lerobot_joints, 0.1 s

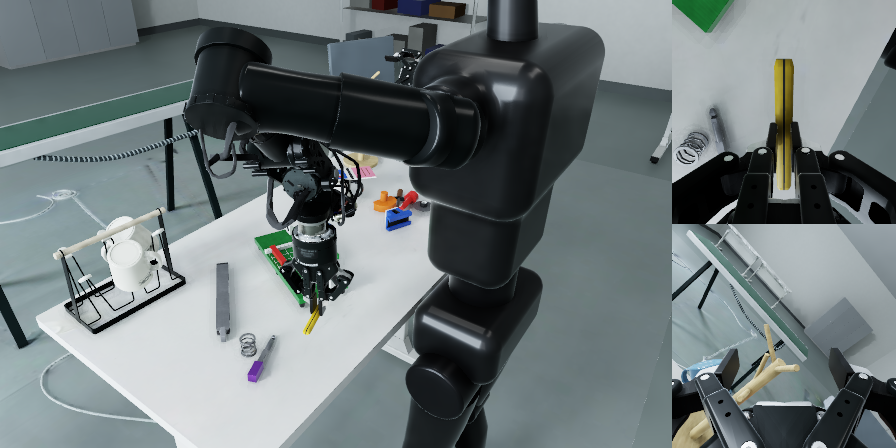R joints 14 -54 63 66 26 27 1, 510 -477 315, 99 16 -2, 12 -69 72, 87. L joints -96 43 43 -122 90 -41 10, 195 236 91, -2 0 -100, -95 -30 2, 13. Camera -257 801 704, 50 -69 -52, -81 -59 0
{"right_j1.pos": 14.4, "right_j2.pos": -54.4, "right_j3.pos": 63.3, "right_j4.pos": 66.4, "right_j5.pos": 26.5, "right_j6.pos": 26.8, "right_j7.pos": 0.5, "right_grip.pos": 100, "left_j1.pos": -95.9, "left_j2.pos": 42.8, "left_j3.pos": 42.7, "left_j4.pos": -121.9, "left_j5.pos": 90.4, "left_j6.pos": -41.0, "left_j7.pos": 10.2, "left_grip.pos": 15}

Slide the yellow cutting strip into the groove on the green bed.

{"right_j1.pos": 14.4, "right_j2.pos": -54.4, "right_j3.pos": 63.3, "right_j4.pos": 66.4, "right_j5.pos": 26.5, "right_j6.pos": 26.8, "right_j7.pos": 0.5, "right_grip.pos": 100, "left_j1.pos": -96.7, "left_j2.pos": 39.1, "left_j3.pos": 37.3, "left_j4.pos": -121.7, "left_j5.pos": 76.7, "left_j6.pos": -42.6, "left_j7.pos": 18.0, "left_grip.pos": 0}
